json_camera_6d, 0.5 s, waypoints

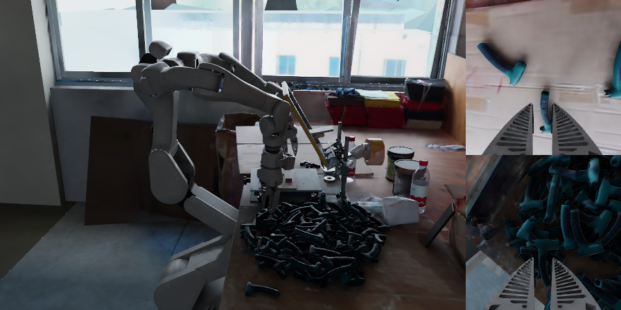R 136 196 1677, -2 90 43, 54 38 -75, 31. L 304 -6 2347, 20 83 52, -98 19 7, 34. Base. Camera 809, 0 -94 -34
{"right": {"position": [0.136, 0.196, 1.677], "rotation": [0.840, -0.219, 0.497, 0.543, 0.375, -0.752], "gripper": 0.031}, "left": {"position": [0.304, -0.006, 2.347], "rotation": [0.044, 0.525, -0.850, -0.979, 0.194, 0.069], "gripper": 0.034}, "base": [0.000, 0.000, 0.000]}

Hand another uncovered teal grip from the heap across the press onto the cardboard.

{"right": {"position": [0.132, 0.214, 1.685], "rotation": [0.839, -0.216, 0.500, 0.544, 0.377, -0.750], "gripper": 0.032}, "left": {"position": [0.303, -0.006, 2.347], "rotation": [0.044, 0.524, -0.851, -0.979, 0.194, 0.068], "gripper": 0.036}, "base": [0.000, 0.000, 0.000]}
